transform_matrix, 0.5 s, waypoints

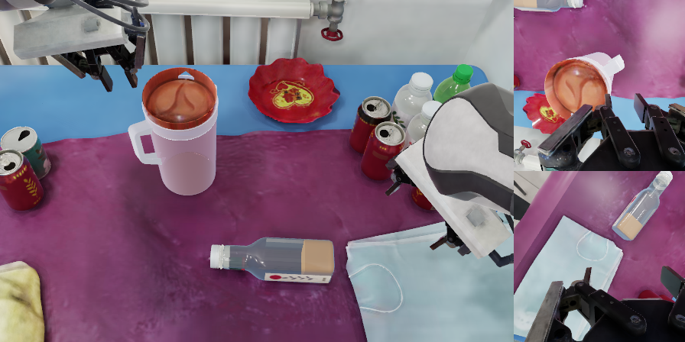R 368 -254 229, 9 24 -97, 79 57 22, 88. L 589 159 268, 2 -20 -98, -3 98 -20, 36. Camera 4 -3 849, 58 -5 -81, -3 -100 4
right matrix: -0.609 0.788 0.094 0.368 0.781 0.575 0.242 -0.254 0.137 0.221 -0.966 0.229; gripper: 0.088
left matrix: -0.999 -0.029 0.021 0.589 -0.032 0.980 -0.198 0.159 -0.015 -0.199 -0.980 0.268; gripper: 0.036

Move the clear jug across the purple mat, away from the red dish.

right matrix: -0.253 0.967 0.035 0.387 0.889 0.218 0.402 -0.218 0.381 0.133 -0.915 0.171
left matrix: -0.999 -0.043 0.007 0.604 -0.043 0.975 -0.220 0.144 0.003 -0.220 -0.976 0.262
